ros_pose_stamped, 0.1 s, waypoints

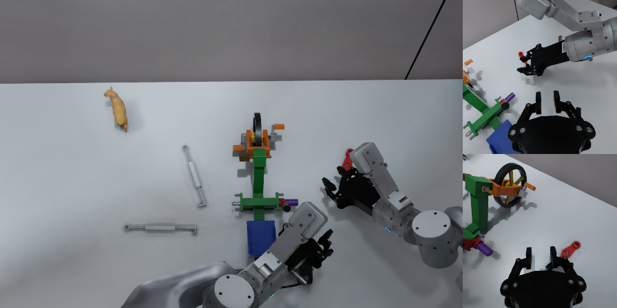R 542 -126 62, 67 48 -56, 62 -78 7, 32. L 406 -71 140, 61 -63 -48, -69 -72 7, 21. Camera 110 81 1052, 44 0 -90, 1 -100 0
right_pose: {position: {x: 0.5415, y: -0.1263, z: 0.0622}, orientation: {x: -0.830, y: -0.306, z: -0.450, w: 0.124}}
right_gripper: {position: 0.0320}
left_pose: {position: {x: 0.4060, y: -0.0713, z: 0.1400}, orientation: {x: 0.804, y: -0.304, z: 0.462, w: 0.217}}
left_gripper: {position: 0.0210}

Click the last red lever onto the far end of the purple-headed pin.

right_pose: {position: {x: 0.5523, y: -0.1326, z: 0.0607}, orientation: {x: -0.870, y: -0.212, z: -0.436, w: 0.085}}
right_gripper: {position: 0.0333}
left_pose: {position: {x: 0.4059, y: -0.0714, z: 0.1402}, orientation: {x: 0.803, y: -0.304, z: 0.466, w: 0.215}}
left_gripper: {position: 0.0202}
